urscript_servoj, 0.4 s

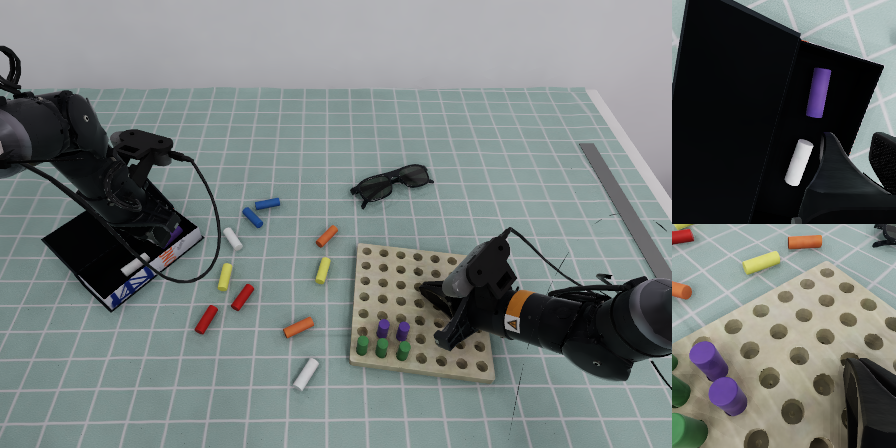R joints 16 109 -28 -37 -46 10, 331 -113 25, 58 60 -55, 72 -70 -1, 0. L joints -3 110 -79 -10 53 29, 404 273 63, 14 -12 -98, -40 -91 6, 25. Camera 25 32 554, 63 -2 -78, -2 -100 2
servoj([0.2725, 1.8958, -0.4885, -0.6401, -0.8092, 0.1728]) # right
rq_move(255) # right
servoj([-0.0594, 1.9189, -1.3769, -0.1740, 0.9274, 0.5000]) # left
rq_move(192) # left

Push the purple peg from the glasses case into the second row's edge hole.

servoj([0.2759, 1.8929, -0.4941, -0.6527, -0.7766, 0.1882]) # right
servoj([-0.0592, 1.9468, -1.4122, -0.1231, 0.9080, 0.6225]) # left
rq_move(189) # left
